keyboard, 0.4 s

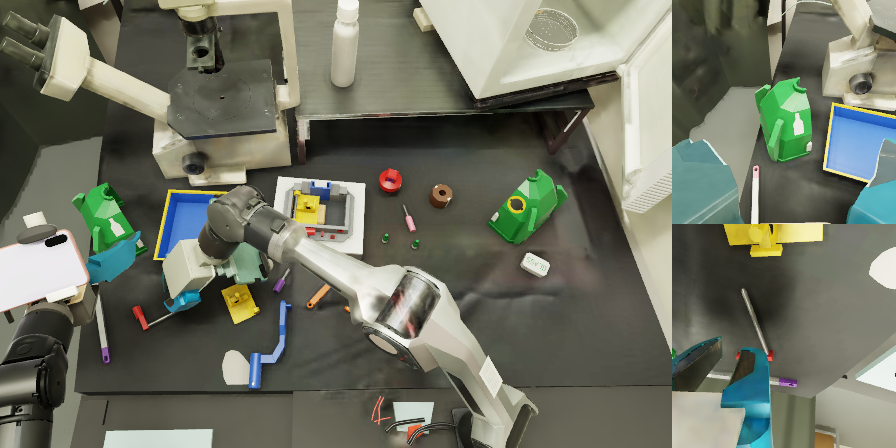R -252 790 254, -45 88 -15, 40 4 -92, 18. L -363 665 296, -24 52 82, 96 1 27, 0. Camera 846, 4 89 46, 100 -5 0

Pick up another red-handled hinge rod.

R> a5 f5 s5 q2 L> a13 f2 w7 k2 q2 l1
